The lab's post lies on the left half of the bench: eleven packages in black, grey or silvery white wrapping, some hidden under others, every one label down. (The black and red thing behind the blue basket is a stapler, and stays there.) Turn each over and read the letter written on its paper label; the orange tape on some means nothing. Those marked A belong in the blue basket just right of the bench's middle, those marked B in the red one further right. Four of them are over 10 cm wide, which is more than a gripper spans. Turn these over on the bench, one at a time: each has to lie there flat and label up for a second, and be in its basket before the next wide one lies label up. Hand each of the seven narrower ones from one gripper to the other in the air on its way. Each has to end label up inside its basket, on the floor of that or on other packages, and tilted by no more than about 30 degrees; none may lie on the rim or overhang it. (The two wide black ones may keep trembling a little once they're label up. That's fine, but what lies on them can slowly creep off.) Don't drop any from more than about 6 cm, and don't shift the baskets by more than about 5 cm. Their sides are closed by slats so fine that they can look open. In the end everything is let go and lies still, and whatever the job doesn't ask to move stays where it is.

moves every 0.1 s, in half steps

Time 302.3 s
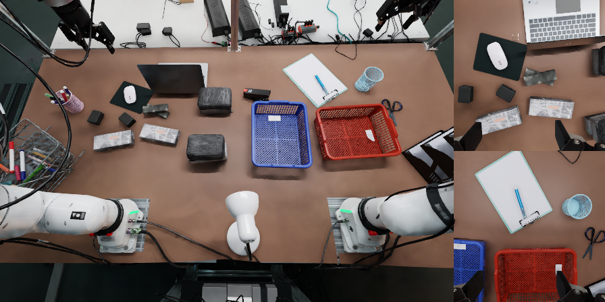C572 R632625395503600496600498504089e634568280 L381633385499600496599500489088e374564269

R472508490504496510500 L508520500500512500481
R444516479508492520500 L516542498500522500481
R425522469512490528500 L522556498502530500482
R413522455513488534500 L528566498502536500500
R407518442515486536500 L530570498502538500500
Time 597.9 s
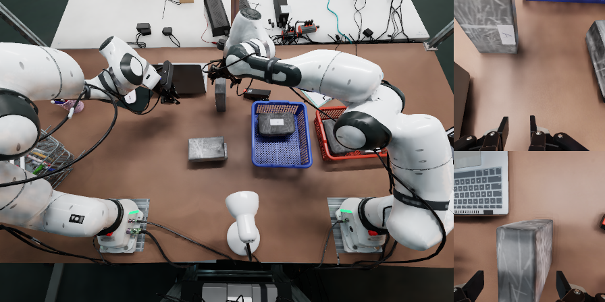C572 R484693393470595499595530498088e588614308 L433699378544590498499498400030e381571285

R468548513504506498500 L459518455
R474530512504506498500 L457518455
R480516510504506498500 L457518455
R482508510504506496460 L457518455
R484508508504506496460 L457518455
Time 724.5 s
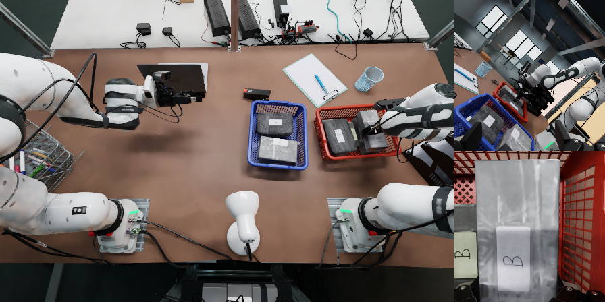C572 R664716336504600501600496505078e640563262 L473659356600500499500429429088e377569282

R506504512
R504502510
R502502506
hold
hold
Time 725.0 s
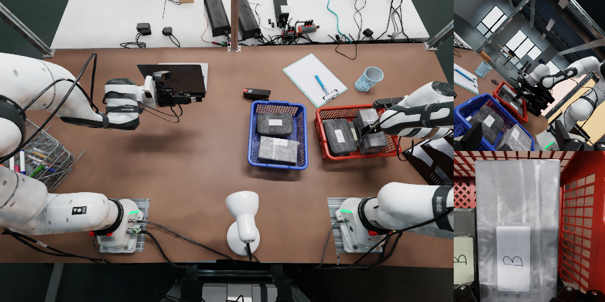C572 R665717338505600500600495507078e640564264 L473659356600500499500429429088e377569282

hold
R500496496
R500496498
R500496496
R500496498
R500496498
R500496498
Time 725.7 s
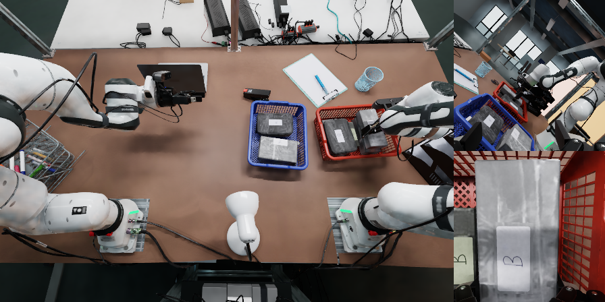C572 R665717338505600500600495506078e640564265 L473659356600500499500429429088e377569282

R500496498
R500496498502500500514
R500496500502500500511
R500496500502500500511
R500496500502500500508
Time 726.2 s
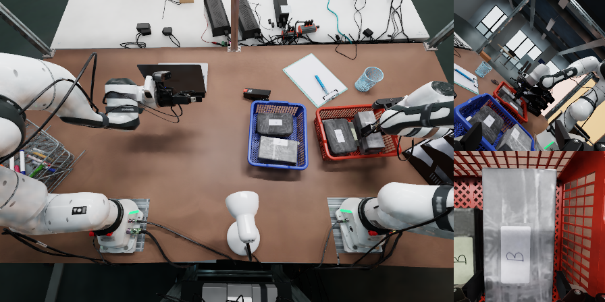C572 R665717338505600500600495506089e640564265 L473659356600500499500429429088e377569282

hold
hold
hold
R498498496
R498500496
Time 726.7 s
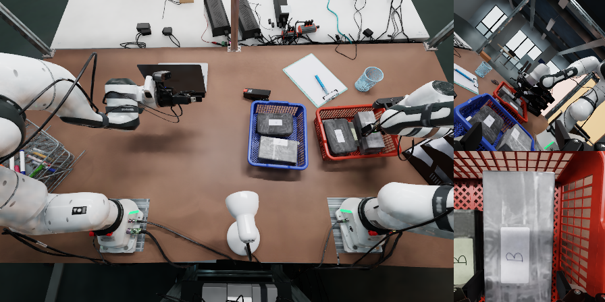C572 R665716338505600501600495506089e640563264 L473659356600500499500429429088e377569282

R498502494
R498502494
R498502496
hold
R498480500
R498460502
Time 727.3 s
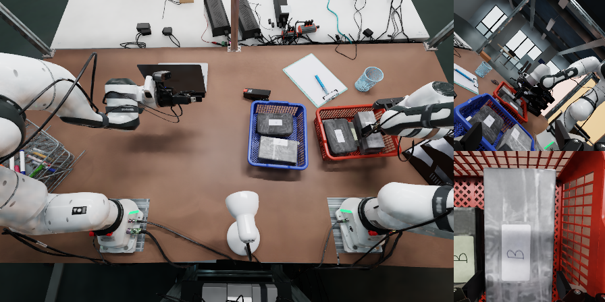C572 R665716338505600501600495506089e639563262 L473659356600500499500429429088e377569282

R496426500
R492400498
R488370498
R482352502
R480342504
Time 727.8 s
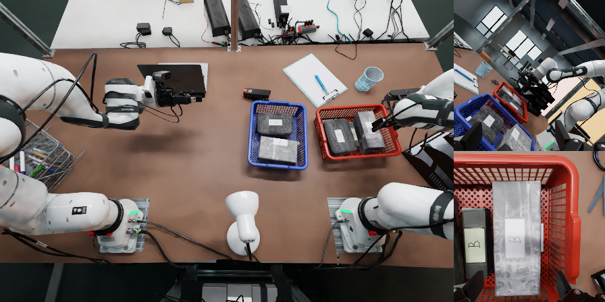C572 R666697337507600500600493505089e633562245 L473659356600500499500429429088e377569282

R480340506
R482342508500494504500
R482344510500494504500
R484392512498496506500
R484438512498496506500
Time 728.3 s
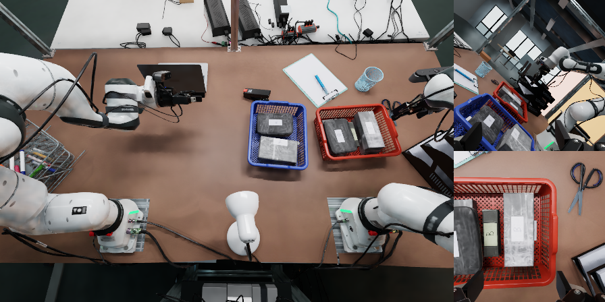C572 R665670336508600502600492505089e626565227 L473659356600500499500429429088e377569282

R484478512498496508500e516498504
R484498512496496508500
R484502512496496508500
R488502512496496506500
R490500512496496506500
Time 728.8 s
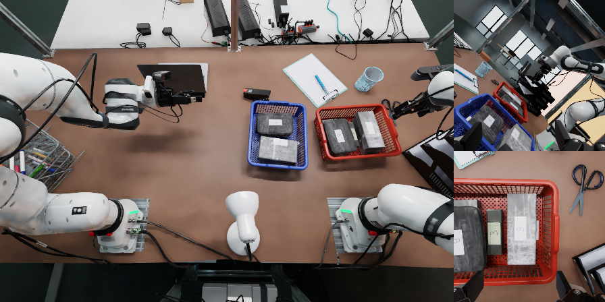C572 R664669336507600502600493506089e627566226 L473659356600500499500429429088e377569282

R494500514498498504500
R498502512
R502504510
R502504504
hold
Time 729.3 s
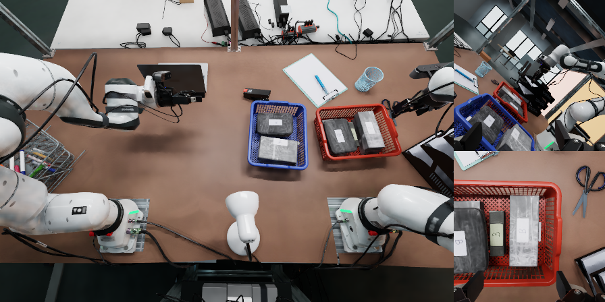C572 R663669338505600500600495507089e628565228 L473659356600500499500429429088e377569282

hold
hold
hold
hold
hold
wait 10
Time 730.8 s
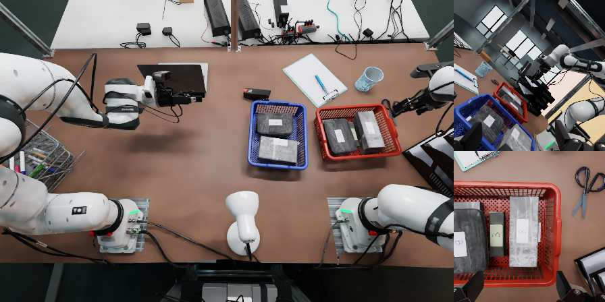C572 R664669338506600501600494507089e628565228 L473659356600500499500429429088e377569282

R498502496
R498504496
R500502498
hold
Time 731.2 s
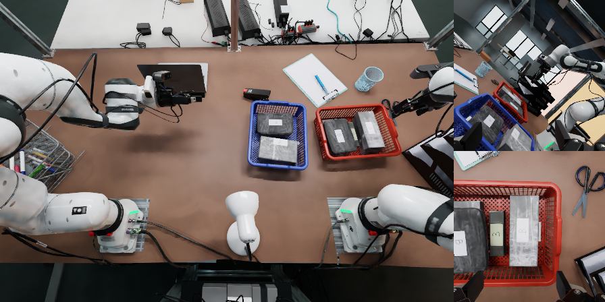C572 R663669337505600501600494507089e628565227 L473659356600500499500429429088e377569282

done
